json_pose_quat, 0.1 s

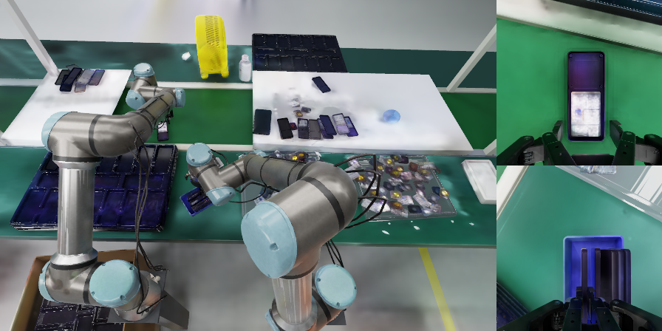R 381 128 76, 16 11 -98, -79 -58 -19, 9. L 788 374 17, 0 0 -100, -24 97 0, 67. Camera -161 -42 1039, 57 -2 -82, 1 -100 3
{"right": {"position": [0.381, 0.128, 0.076], "rotation": [0.087, -0.888, 0.449, -0.044], "gripper": 0.009}, "left": {"position": [0.788, 0.374, 0.017], "rotation": [0.001, 0.123, -0.992, 0.001], "gripper": 0.067}}

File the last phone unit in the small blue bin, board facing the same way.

{"right": {"position": [0.378, 0.127, 0.064], "gripper": 0.000}, "left": {"position": [0.787, 0.375, 0.012], "rotation": [0.003, 0.123, -0.992, 0.001]}}
